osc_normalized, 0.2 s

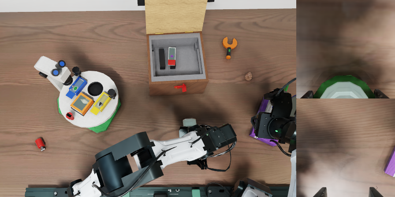R 216 -288 180, 45 15 -88, -6 -98 -20, 30. L 221 -109 26, 46 2 -89, -4 100 0, 44. Camera 19 23 914, 35 2 -94, 0 -100 -2

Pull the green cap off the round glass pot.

[0.000, 0.000, 0.000, 0.000, 0.000, 0.000, 0.34, 0.002, -0.015, 0.023, -0.012, -0.002, 0.000, 0.16]
